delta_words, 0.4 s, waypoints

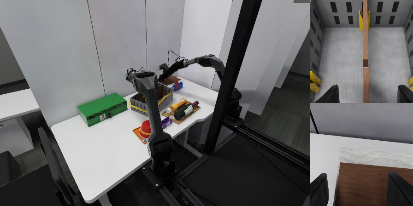R 57 559 1247, -48 71 52, 68 -7 72, 49. L -40 510 956, 40 70 59, 83 -1 -55, 49. Camera 662, 0 54 84, 100 0 0

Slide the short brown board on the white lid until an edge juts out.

R down 14 near 1 tipright 1 open 1 L open 1
